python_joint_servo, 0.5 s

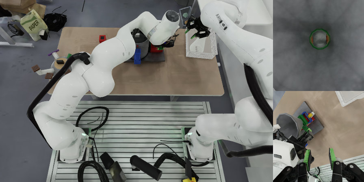R joints 1 -22 5 -124 20 117 34, 499 -293 301, 23 29 -93, -51 -78 -37, 38. L joints -52 41 5 -65 10 116 -53, 556 -158 115, 27 1 -96, 3 -100 0, 22. Camera -192 25 1009, 43 -2 -91, 0 -100 2
right.servo_j([0.020, -0.376, 0.094, -2.168, 0.343, 2.037, 0.598])
right.gripper.move(0.038)
left.servo_j([-0.912, 0.721, 0.087, -1.127, 0.170, 2.019, -0.917])
left.gripper.move(0.022)

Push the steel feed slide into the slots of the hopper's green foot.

right.gripper.move(0.037)
left.servo_j([-0.912, 0.722, 0.087, -1.125, 0.169, 2.018, -0.917])
left.gripper.move(0.046)
